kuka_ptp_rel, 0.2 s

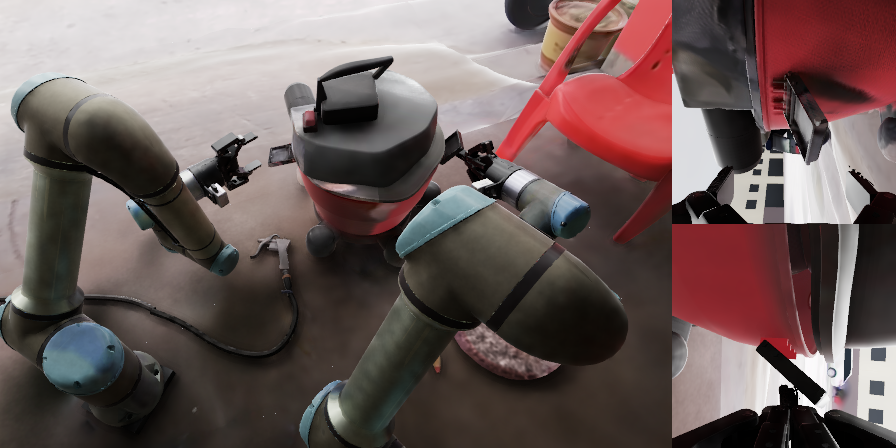R joints 65 -63 110 -180 -26 46, 712 -224 254, 65 69 -31, 22 23 95, 0. L joints 80 -52 133 -263 -108 -90, 570 250 229, 88 -47 0, 0 0 -100, 87. Camera -73 -208 975, 55 21 -81, 36 -93 0

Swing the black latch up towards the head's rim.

L: PTP_REL {A1 -1.60, A2 0.32, A3 0.29, A4 -0.59, A5 1.59, A6 0.02}
L: GRIP(87.6)
